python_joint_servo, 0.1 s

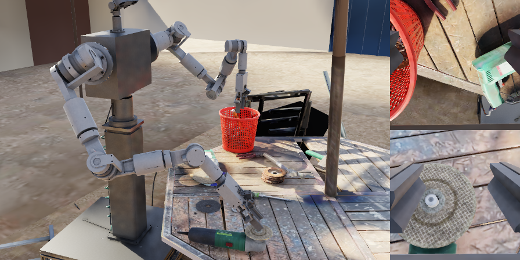R joints 126 -63 -105 -73 28 59 16, 681 -354 143, 66 12 -74, 18 -98 -1, 51. L joints 49 69 -83 -110 -49 138 -50, 398 460 287, -1 -3 -100, -2 -100 3, 74. Camera 901 -1614 948, -32 88 -34, 94 34 0
right.servo_j([2.193, -1.099, -1.825, -1.270, 0.495, 1.033, 0.285])
right.gripper.move(0.051)
left.servo_j([0.854, 1.207, -1.444, -1.916, -0.864, 2.406, -0.869])
left.gripper.move(0.074)

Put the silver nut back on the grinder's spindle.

right.servo_j([2.200, -1.098, -1.816, -1.308, 0.490, 1.075, 0.304])
